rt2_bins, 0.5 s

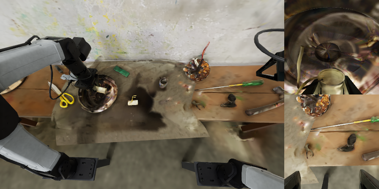R 272 -354 299, 46 0 -89, 1 -100 1, 68. L 347 256 79, -1 -8 -100, 99 -17 1, 27. Camera 58 1 555, 47 4 -88, 3 -100 -2

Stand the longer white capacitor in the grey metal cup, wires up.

0 128 128 128 128 128 128 79 139 62 142 181 84 43 198
